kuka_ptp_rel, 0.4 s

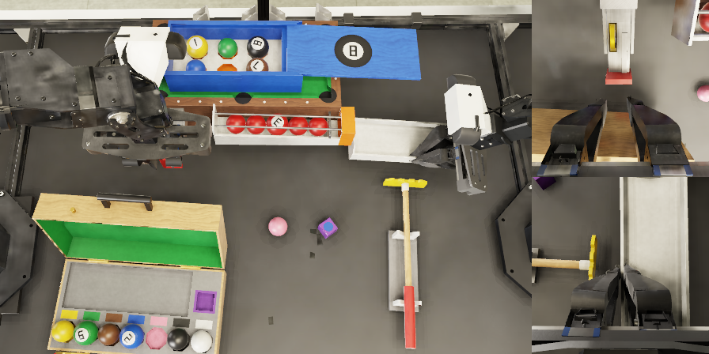R joints -51 -17 67 68 30 -108, 135 -237 59, 3 65 -76, 100 -4 2, 3. L joints 14 -2 18 5 73 -75, 100 141 151, 7 0 -100, -3 -100 0, 19. Camera -144 -2 782, 33 0 -95, -1 -100 -1

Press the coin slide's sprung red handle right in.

R: PTP_REL {A1 0.11, A2 0.02, A3 -0.04, A4 -0.18, A5 -0.08, A6 0.28}
R: GRIP(0.0)
L: PTP_REL {A1 -0.60, A2 0.72, A3 1.85, A4 0.09, A5 -2.57, A6 -1.36}
L: GRIP(0.0)
